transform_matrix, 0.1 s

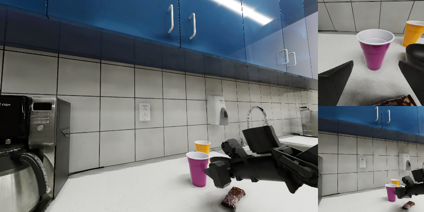R 401 65 89, 93 16 -34, 16 -99 -1, 86. Camera 51 407 286, 93 -35 8, -35 -94 -2
matrix: 0.332 0.163 0.929 0.401 0.047 -0.987 0.157 0.065 0.942 -0.008 -0.336 0.089; gripper: 0.086

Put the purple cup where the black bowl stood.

matrix: 0.335 0.164 0.928 0.436 0.045 -0.986 0.158 0.070 0.941 -0.011 -0.337 0.078
